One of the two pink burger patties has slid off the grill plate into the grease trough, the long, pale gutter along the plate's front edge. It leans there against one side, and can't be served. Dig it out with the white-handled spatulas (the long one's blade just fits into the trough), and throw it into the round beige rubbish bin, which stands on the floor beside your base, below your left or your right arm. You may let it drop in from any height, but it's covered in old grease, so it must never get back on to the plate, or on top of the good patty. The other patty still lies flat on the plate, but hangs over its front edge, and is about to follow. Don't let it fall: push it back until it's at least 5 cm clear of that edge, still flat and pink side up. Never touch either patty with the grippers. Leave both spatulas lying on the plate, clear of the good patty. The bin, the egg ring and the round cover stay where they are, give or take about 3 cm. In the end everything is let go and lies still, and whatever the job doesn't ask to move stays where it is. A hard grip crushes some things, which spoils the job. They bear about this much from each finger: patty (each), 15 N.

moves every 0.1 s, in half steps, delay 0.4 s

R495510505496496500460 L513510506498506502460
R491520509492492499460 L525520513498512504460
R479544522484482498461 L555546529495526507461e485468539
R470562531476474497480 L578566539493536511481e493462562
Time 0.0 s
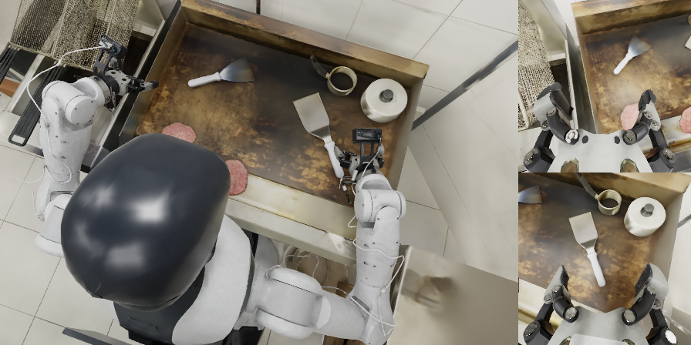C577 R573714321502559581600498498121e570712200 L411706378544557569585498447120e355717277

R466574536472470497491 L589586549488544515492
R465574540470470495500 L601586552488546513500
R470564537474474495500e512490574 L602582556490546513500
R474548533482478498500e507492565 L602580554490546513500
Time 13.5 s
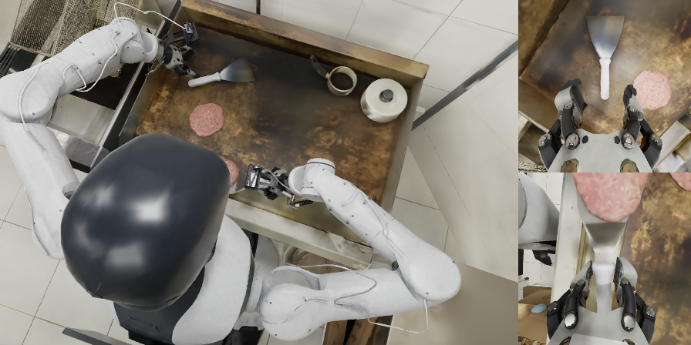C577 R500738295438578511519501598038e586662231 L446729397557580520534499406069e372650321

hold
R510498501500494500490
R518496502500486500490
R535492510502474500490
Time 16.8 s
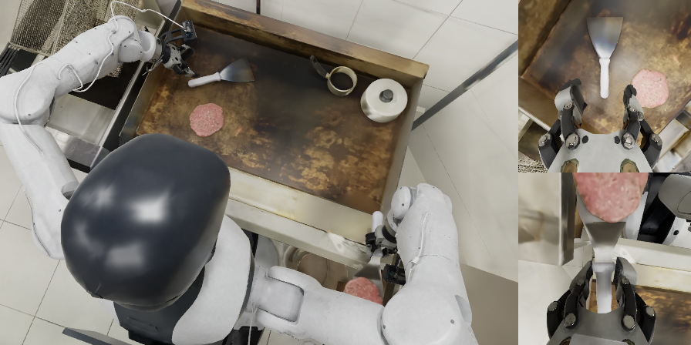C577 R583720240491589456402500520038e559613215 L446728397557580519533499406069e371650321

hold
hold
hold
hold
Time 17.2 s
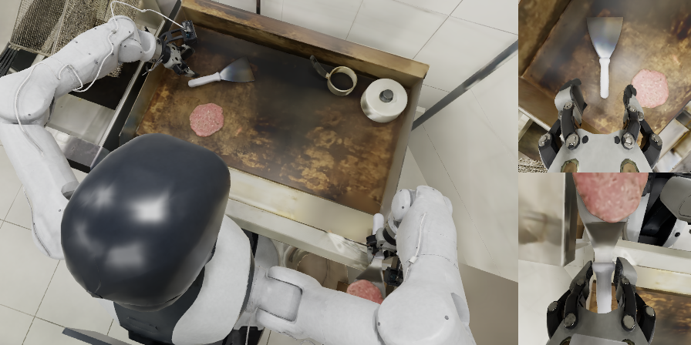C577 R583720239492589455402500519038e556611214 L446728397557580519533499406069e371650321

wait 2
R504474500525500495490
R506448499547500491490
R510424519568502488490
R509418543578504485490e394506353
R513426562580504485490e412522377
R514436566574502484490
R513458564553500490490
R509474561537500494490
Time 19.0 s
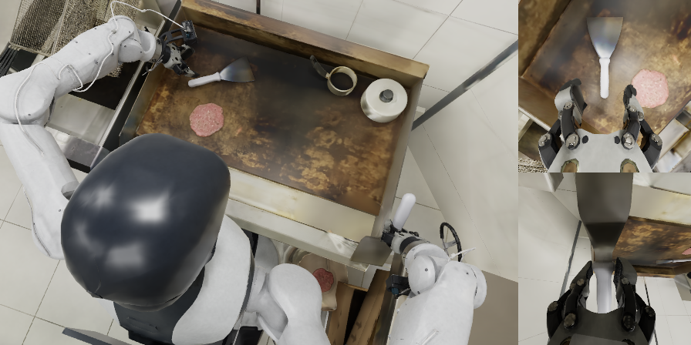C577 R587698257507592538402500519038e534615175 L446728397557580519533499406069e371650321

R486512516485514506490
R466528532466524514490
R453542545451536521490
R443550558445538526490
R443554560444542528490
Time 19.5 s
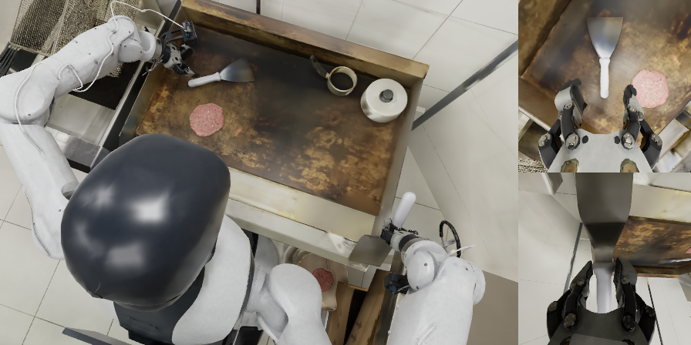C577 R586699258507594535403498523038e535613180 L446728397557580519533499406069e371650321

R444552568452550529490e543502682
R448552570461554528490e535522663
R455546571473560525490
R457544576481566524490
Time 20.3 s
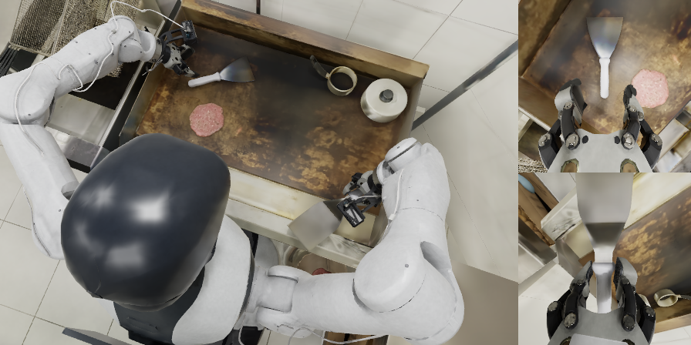C577 R566715282473595486446497584038e551609233 L446728397557580519533499406069e371650321

R478540568496572516490
R484542567499572512490
R493544560499572510490e473506543
R497544558499574508490
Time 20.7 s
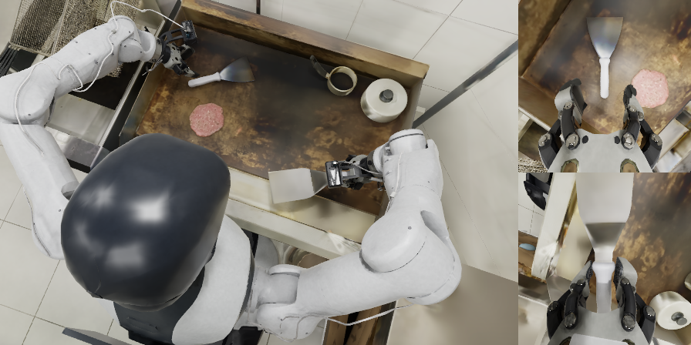C577 R558722299454589501497497600038e556617244 L446728397557580519533499406069e371650321

R500546554500574504490
R498546554500572504490
R497550544499562506490e489514529
R496552538500552504490e503520523
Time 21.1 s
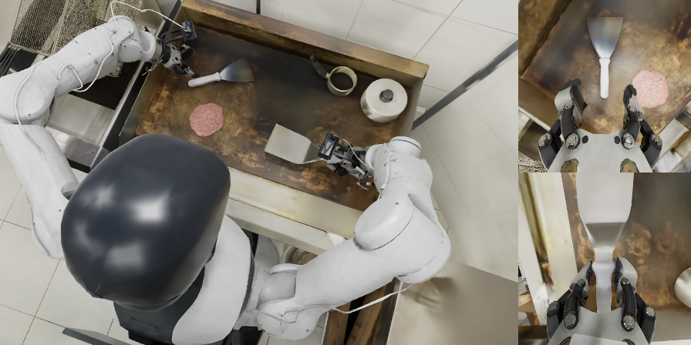C577 R556730315453584528550498587038e555620251 L446728397557580519533499406069e371650321

R489556523500534504490
R489562511500518504490
R494554503500510502490
R496538504500506502490
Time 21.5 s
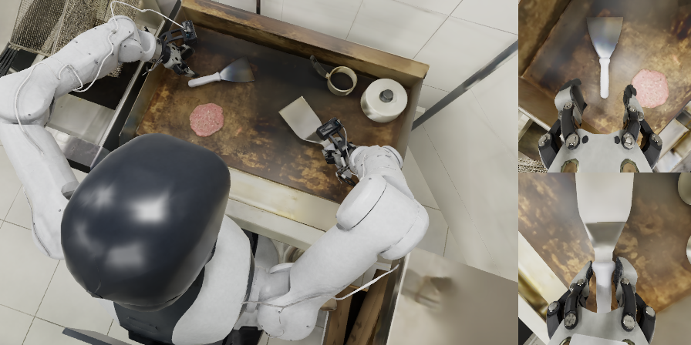C577 R557739327471582549586499552038e549621259 L446728397557580519533499406069e371650321

R498516504
R498504502
hold
hold
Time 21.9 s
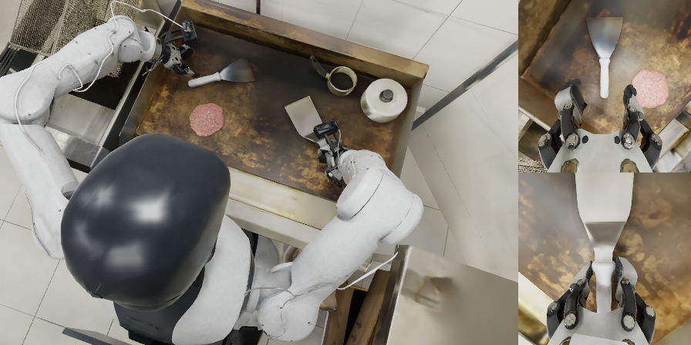C577 R556749329477582553592500540038e551627264 L446728397557580519533499406069e371650321

R500498502502500500532
R500498502502500500532
R498500500500500500528
R498502500500500500509
hold
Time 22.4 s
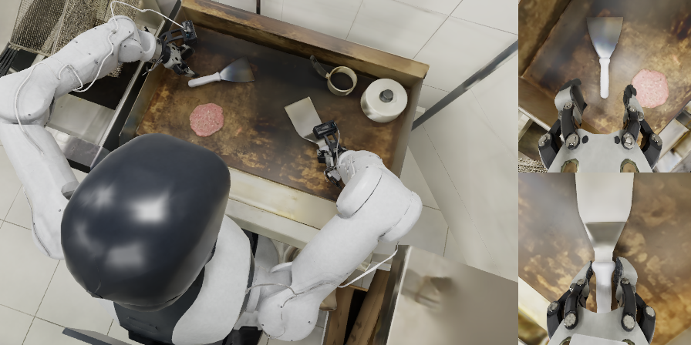C577 R556750329477582553592501539039e551628265 L446728397557580519533499406069e371650321

hold
hold
hold
R500484498
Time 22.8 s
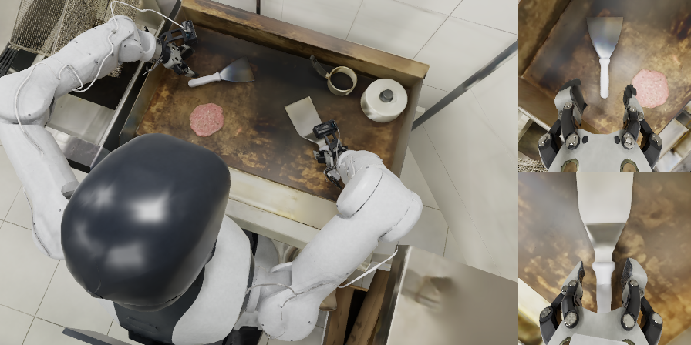C577 R556750330477581553592500539068e551628264 L446728397557580519533499406069e371650321

R500468500
R507430493
R510404485
R516400482
R517412478e497448425
R512440481e505466440
R507458491
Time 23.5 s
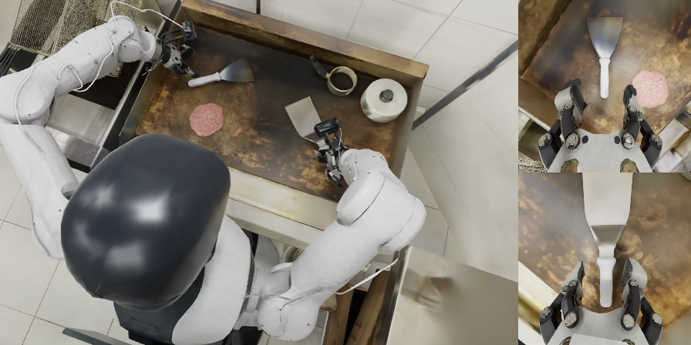C577 R556742328476582553592501539068e550623260 L446728397557580519533499406069e371650321

R503480494
R504492498
hold
hold
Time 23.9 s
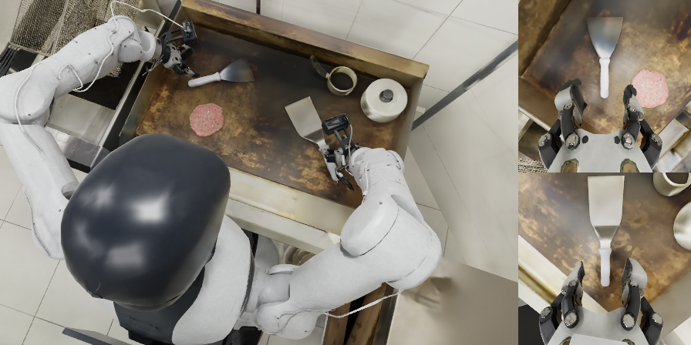C577 R558727324477582553592500539068e548613249 L446728397557580519533499406069e371650321

hold
hold
hold
hold
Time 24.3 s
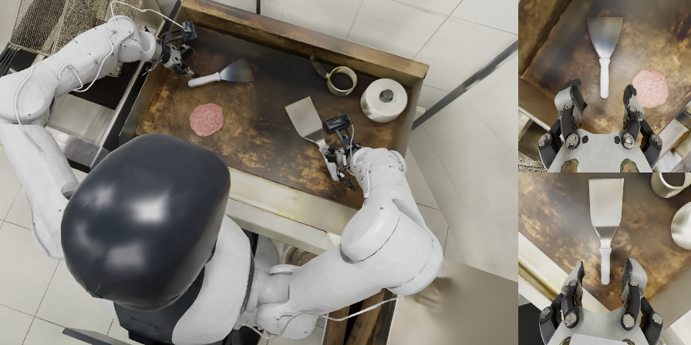C577 R558725324477581553592500539068e548612247 L446728397557580519533499406069e371650321

hold
hold
hold
hold
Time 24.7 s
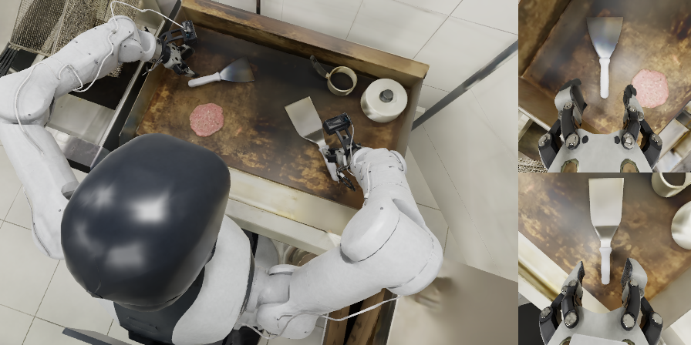C577 R558725324477581553592500539068e548612247 L446728397557580519533499406069e371650321

hold
hold
hold
hold
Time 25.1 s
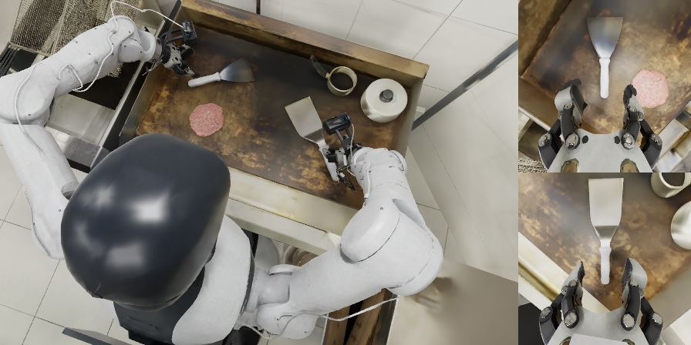C577 R559725324477581553592500539068e548612247 L446728397557580519533499406069e371650321

done
